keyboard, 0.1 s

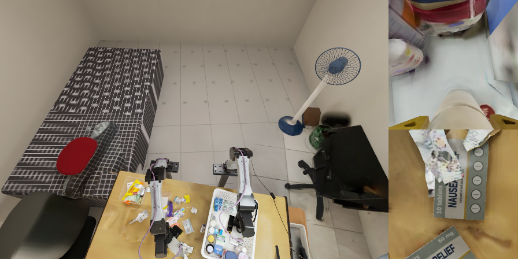R -111 1200 19, 32 92 -23, -60 1 -80, 92. L 209 1105 57, -17 87 -47, -94 0 34, 36. Camera 1269, 0 84 54, 100 0 0

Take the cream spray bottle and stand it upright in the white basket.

R> d1 f2 s1 L> x4
